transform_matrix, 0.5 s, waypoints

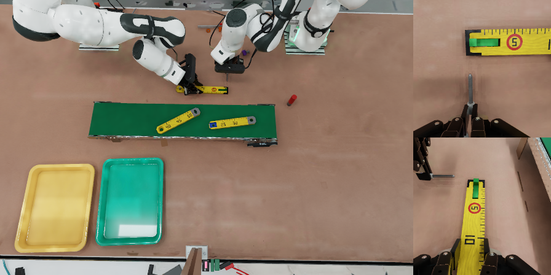R 284 -8 16, 1 64 -77, 100 -1 0, 34. L 193 121 31, -7 0 -100, -3 -100 0, 9. Camera 865 19 1036, -32 1 -95, -1 100 1
right matrix: 0.007 1.000 0.011 0.284 0.767 -0.012 0.642 -0.008 0.642 0.004 -0.767 0.016; gripper: 0.034
left matrix: 0.997 -0.028 -0.071 0.193 -0.028 -1.000 0.005 0.121 -0.072 -0.003 -0.997 0.031; gripper: 0.009

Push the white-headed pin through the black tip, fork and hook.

right matrix: 0.012 1.000 0.005 0.286 0.763 -0.012 0.646 -0.008 0.646 -0.004 -0.764 0.008; gripper: 0.000
left matrix: 0.996 -0.024 -0.089 0.205 -0.024 -1.000 0.002 0.115 -0.089 0.000 -0.996 0.018; gripper: 0.000
